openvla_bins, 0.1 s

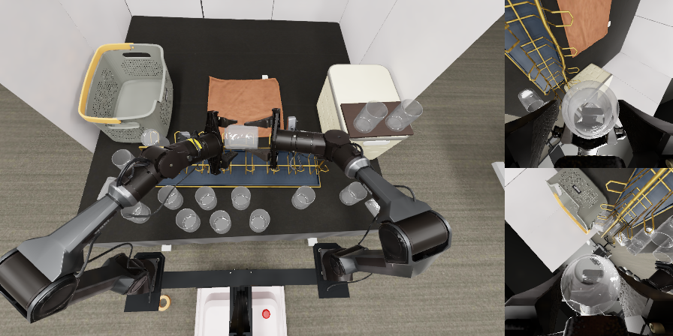R -7 -86 625, -95 -14 27, -1 91 41, 65. L -56 -82 621, 58 -32 75, 2 -92 -40, 83. Camera 850, 4 -40 -92

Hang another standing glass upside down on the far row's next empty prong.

128 128 128 128 128 128 139 128 128 128 128 127 128 144
